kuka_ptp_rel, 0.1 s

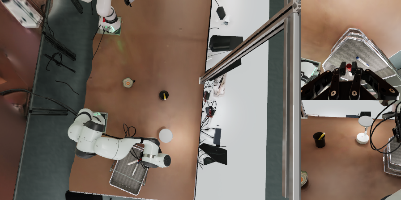R joints -7 17 -9 -104 -20 97 -37, 464 -235 220, -42 -24 -88, 50 -87 0, 15. Camera 498 129 1531, -1 10 -100, 99 11 0

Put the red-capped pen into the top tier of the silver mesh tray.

PTP_REL {A1 -0.04, A2 0.22, A3 -0.06, A4 -0.36, A5 -0.05, A6 0.54, A7 0.13}
GRIP(0.0)
